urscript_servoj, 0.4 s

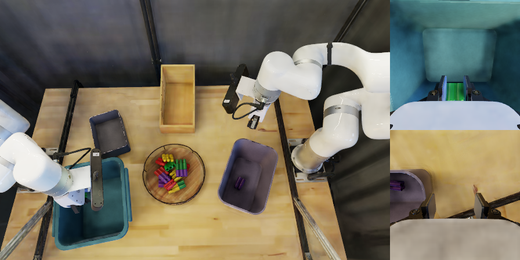R joints 163 44 -184 22 -4 65 6, 96 -306 194, 0 0 -100, 91 -41 0, 59. L joints -35 -31 5 21 3 49 -41, -145 281 145, -2 -2 -100, -99 -17 2, 28. Camera -320 -88 991, 43 0 -90, -4 -100 -1
servoj([2.8401, 0.7678, -3.2173, 0.3831, -0.0742, 1.1366, 0.1065]) # right
rq_move(85) # right
servoj([-0.6153, -0.5328, 0.0937, 0.3681, 0.0583, 0.8568, -0.7227]) # left
rq_move(175) # left

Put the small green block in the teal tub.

rq_move(84) # right
servoj([-0.6232, -0.2566, 0.1146, 0.2620, 0.0430, 0.4996, -0.7122]) # left
rq_move(255) # left
